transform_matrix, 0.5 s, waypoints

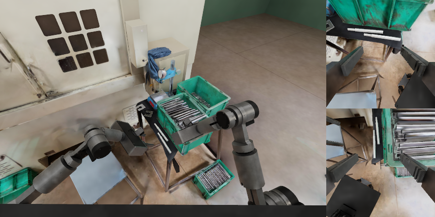R 528 -97 203, 43 22 -88, 46 -89 0, 71. L 550 61 123, 39 -51 -77, -79 -61 0, 64. Base. Camera 145 -1 773, 69 -1 -73, 0 -100 2
right matrix: 0.778 0.458 0.430 0.528 0.403 -0.889 0.218 -0.097 0.482 0.004 -0.876 0.203; gripper: 0.071
left matrix: 0.468 -0.792 0.392 0.550 -0.607 -0.610 -0.510 0.061 0.643 0.001 -0.766 0.123; gripper: 0.064
base: 0.000 0.000 0.000

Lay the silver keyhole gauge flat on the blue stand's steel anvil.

left matrix: 0.468 -0.792 0.391 0.550 -0.606 -0.610 -0.510 0.061 0.643 0.001 -0.766 0.123; gripper: 0.063
base: 0.024 -0.007 0.034
